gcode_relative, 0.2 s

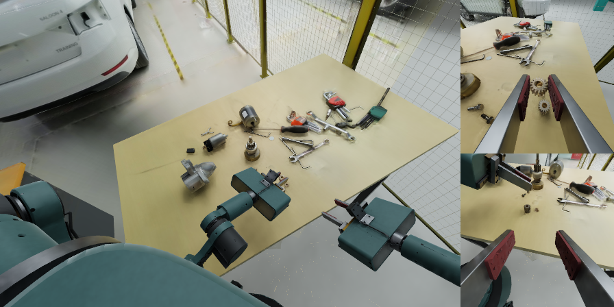R 505 -54 90, 35 77 -54, 91 -41 0, 44. L 546 105 82, 83 -30 -48, -34 -94 1, 19. Base. Head 29 56. Camera 249 29 650, 46 38 -80, 45 -88 -16

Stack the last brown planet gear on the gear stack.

T1 G91 G1 X0.0 Y0.0 Z0.0 A0.0 B0.0 C0.0 S44.5
T2 G91 G1 X-4.4 Y-5.7 Z2.9 A0.1 B-0.1 C-0.1 S12.6
